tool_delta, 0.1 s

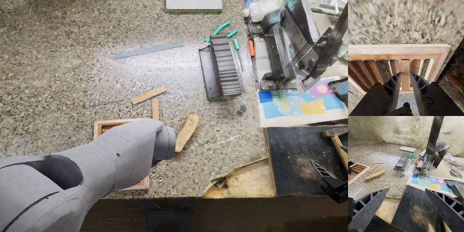R 361 554 99, -30 58 75, 92 -1 38, 82. L -147 759 117, -37 93 -2, 5 0 -100, 20. Camera 787, 0 94 34, 100 0 0

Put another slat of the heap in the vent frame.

L500500500500500500513
